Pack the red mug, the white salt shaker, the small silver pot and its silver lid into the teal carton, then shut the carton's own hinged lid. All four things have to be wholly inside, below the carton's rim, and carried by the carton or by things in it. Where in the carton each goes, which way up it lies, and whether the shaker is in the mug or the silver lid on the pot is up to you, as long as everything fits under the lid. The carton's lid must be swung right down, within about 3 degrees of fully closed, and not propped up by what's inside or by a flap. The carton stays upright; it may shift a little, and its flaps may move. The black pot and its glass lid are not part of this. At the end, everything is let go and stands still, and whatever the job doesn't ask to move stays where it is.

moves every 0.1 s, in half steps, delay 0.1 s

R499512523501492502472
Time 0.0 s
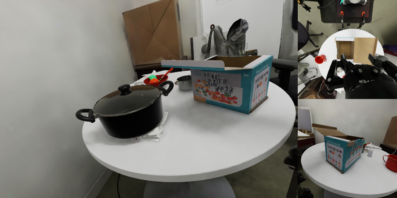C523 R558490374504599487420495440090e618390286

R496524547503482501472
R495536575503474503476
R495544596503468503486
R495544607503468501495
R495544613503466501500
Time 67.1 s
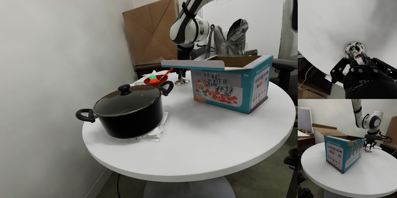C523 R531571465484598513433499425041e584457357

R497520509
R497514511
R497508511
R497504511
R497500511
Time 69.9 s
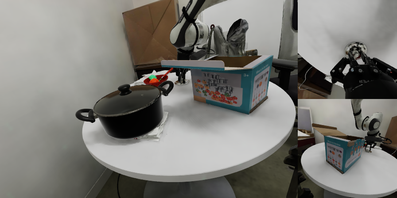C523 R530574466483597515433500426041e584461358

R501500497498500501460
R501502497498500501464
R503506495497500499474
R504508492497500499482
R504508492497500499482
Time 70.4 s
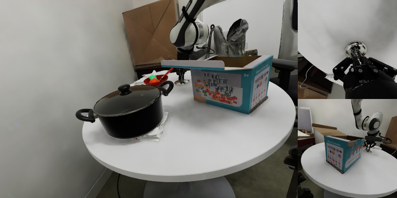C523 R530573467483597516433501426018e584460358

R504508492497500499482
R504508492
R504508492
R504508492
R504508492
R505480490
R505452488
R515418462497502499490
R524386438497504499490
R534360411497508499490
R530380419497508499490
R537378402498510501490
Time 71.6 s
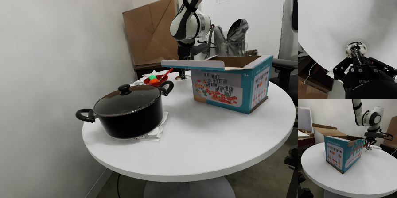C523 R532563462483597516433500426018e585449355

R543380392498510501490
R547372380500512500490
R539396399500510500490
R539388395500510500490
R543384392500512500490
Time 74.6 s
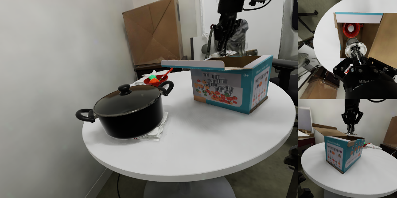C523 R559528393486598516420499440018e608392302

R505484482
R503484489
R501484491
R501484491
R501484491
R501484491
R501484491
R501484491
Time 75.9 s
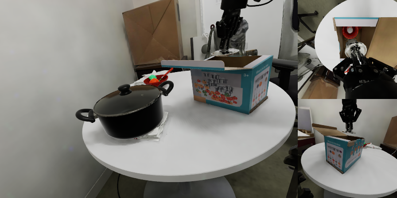C523 R560525390486597518420500441018e610391298

R499504504
R499504504
R497504505
R497504505
R497504505
R497504505
R499504504
R499504504
R499504504
R497504505
R497504505
R497504505
R497528505
R496552508
R493580511
R490600514
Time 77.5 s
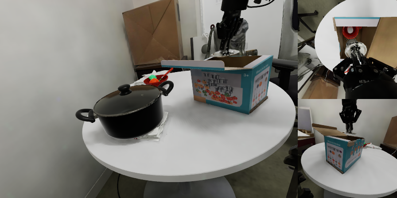C523 R560528390486597519419500441018e609392300

R488594514
R480592528
R471584539
R469564540
R468560538
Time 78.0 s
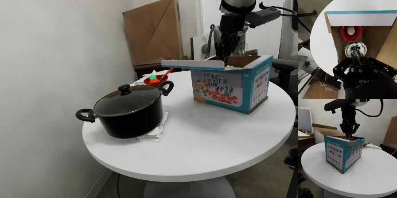C523 R559543392487597519419501442018e601397313

R473556534
R476552531
R481546527
R487540523
R490534520
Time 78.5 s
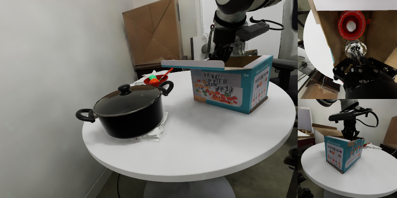C523 R555551396488597519419501441018e596402321

R492530515
R494528513
R493528511
R495528510
R495522510
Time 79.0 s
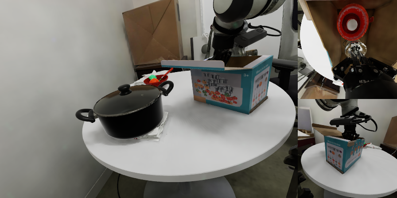C523 R555555397488598519419501441018e594405325

R495516510
R495512510
R493508511
R494506508
R496504506
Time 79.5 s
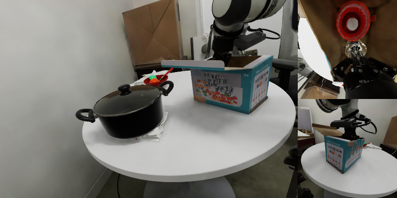C523 R555557397487597518419500441018e594406327

R497504505
R497504503
R497504503
R497504503
R497504505
R497504505
R499504504
R499504503
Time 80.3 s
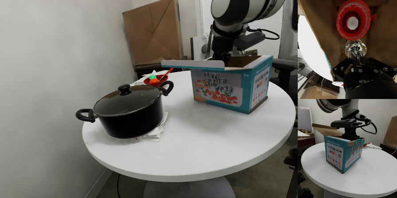C523 R554557398487597518419500441018e594406327

R499504503
R499504503
R499504503
R499504503
R499504503
R499504503
R500504500500498500514
R500504500500500500510
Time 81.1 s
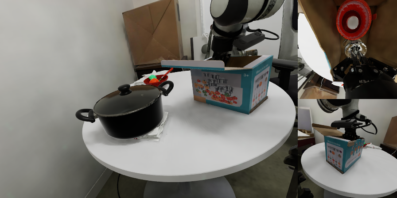C523 R554557398486597518419500441018e594406328

R500504500499500498510
hold
hold
hold
hold
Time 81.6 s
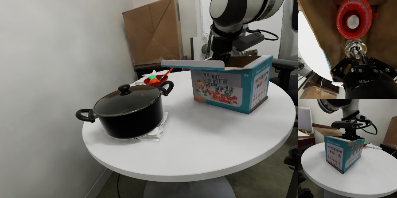C523 R554558398486597518420500441029e594407328

hold
hold
hold
hold
R504476494
R508450491
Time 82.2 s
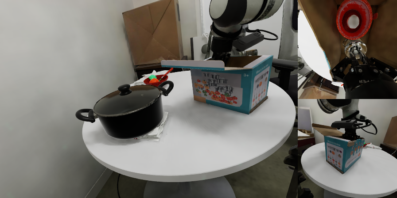C523 R554558398487597518420501440029e593406327

R512410484
R513372477
R516346465
R521336455
R526352450
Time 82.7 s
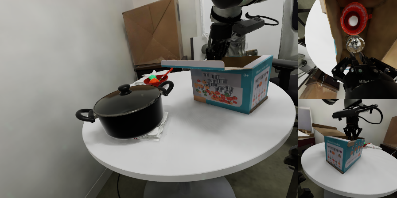C523 R554543400487597518420501440029e597400318

R528374451
R524418457
R520454464
R516482472
R513496477
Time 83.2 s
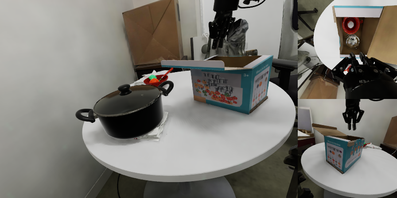C523 R556525396486597518420500440029e607392303

R511498482
R510496484
R510494486
R510494486
R510494486
R510494486
R510494486
R508494487
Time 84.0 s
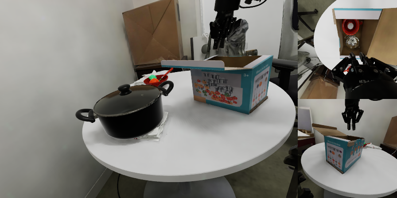C523 R557525395487597518420500440029e608392302

R507494489
R504494494
R503496497
R504498499
hold
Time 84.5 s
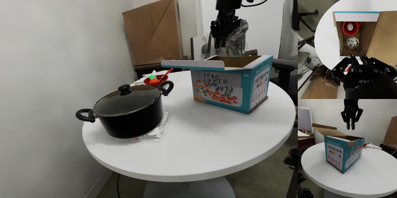C523 R557525393487598518420500441029e609392301

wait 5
R481492481502500493472
R460488462506502485472
R438484444506502479476
R421480431507504477486
R416480428507504477500
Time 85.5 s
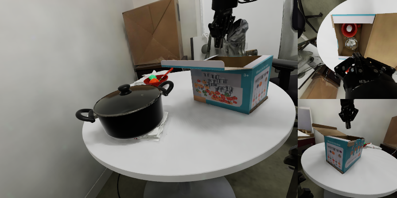C523 R553524388495598520420508441003e609391298

R436482451507504483500
R436482458506504481500
R435482460506504479500
R423482451507502477500
R431486461505502482500
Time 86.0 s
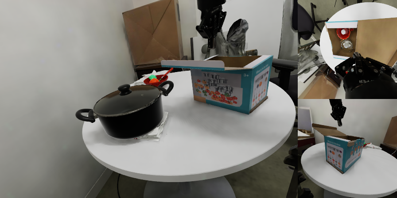C523 R544521378508597524420521443000e608391294

R427490456505502482500
R424494455506502479500
R414496450505502475500
R423502458502500480500
R416506456502500480500
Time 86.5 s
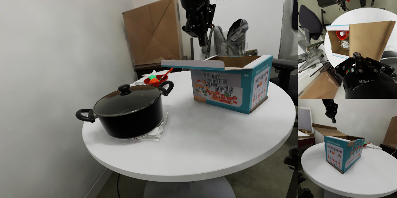C523 R534516368523593530423536447000e604391293

R414510456503502478500
R406512449504502473500
R416514456501502479500
R411526453501502479500
R409536454501502477500
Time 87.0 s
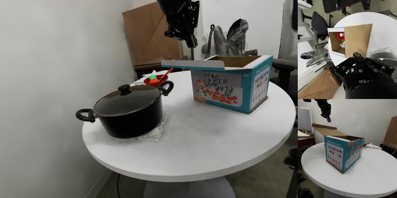C523 R523514359536587534428549450000e595394297

R414538456501502477500
R422566460498502482500
R433590469496500489500
R448594477494500494500
R466604486494500496500
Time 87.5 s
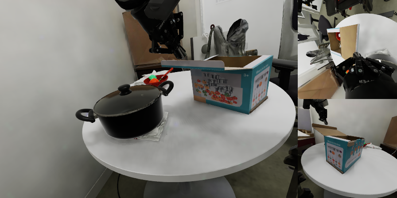C523 R514518353545582536433557453000e583399301

R474608492493500498500
R474590492494498502500
R491570505492498502500
R508550518493498504500
R516502522493498504500
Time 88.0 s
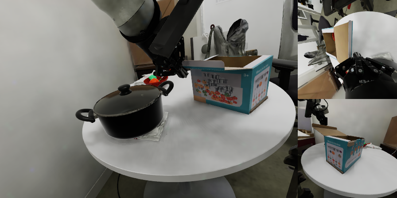C523 R514532354548580536435560454000e576404307

R521464519493498504500
R532422521493496504500
R545392523490494503500
R569384532490494501500
R588390537488496502500
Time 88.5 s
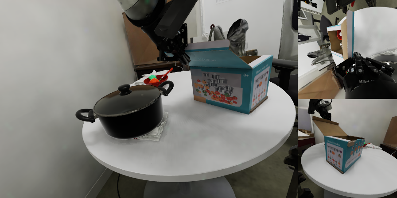C523 R520522363548580537434560456000e582401305

R591422536485496505500
R588450530482496508500
R578470527480494511500
R548492512483492512500
R545504515482492514500
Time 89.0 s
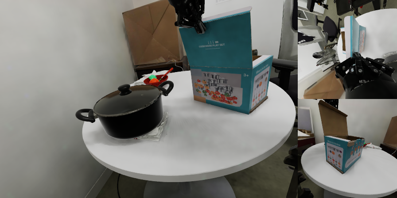C523 R535506373547581535433559455000e596393298

R546514519478492518500
R556516530477492520500
R543516524481494519500
R544522526481494521500
R542532524481492521500
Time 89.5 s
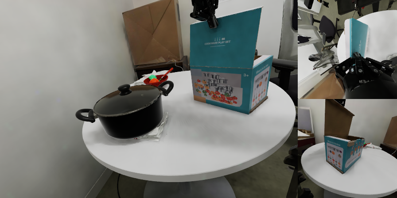C523 R549505381541586530429551452000e605391295

R548538531480492523500
R535534524483492520500
R533544525483492520500
R530554526482492523500
R533564529480492523500
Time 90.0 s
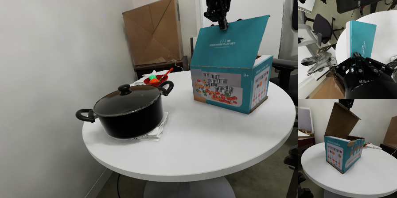C523 R560509388533591524425541448000e609391295

R523556524483494520500
R519566527485494519500
R513578527486494521500
R514590529484494522500
R511578526485494519500
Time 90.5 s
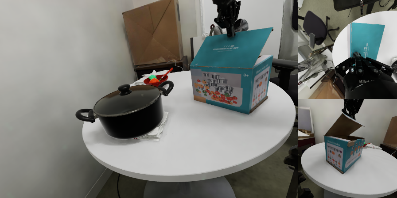C523 R568518392524596517422530445001e609391298

R504576524489494518500
R494568521490494516500
R490564516492494515500
R488558514492494513500
R487552513494494513500
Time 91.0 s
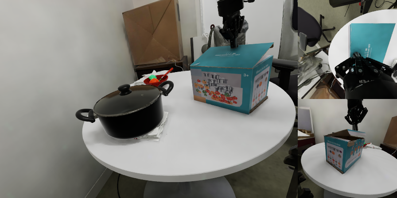C523 R572528395518598511420521444001e607393305

R487546513495494512500
R487540513497496509500
R487538513497496509500
R487536511497496509500
R485536511499496509500
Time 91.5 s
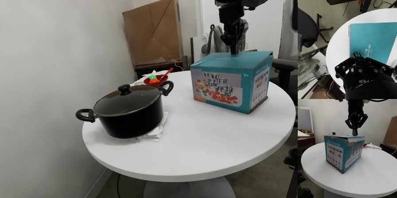C523 R573534395515598509420518443001e605395309

R485534513499496509500
R487528511499496509500
R487522511498496507500
R487518511498496507500
R485516511500496506500
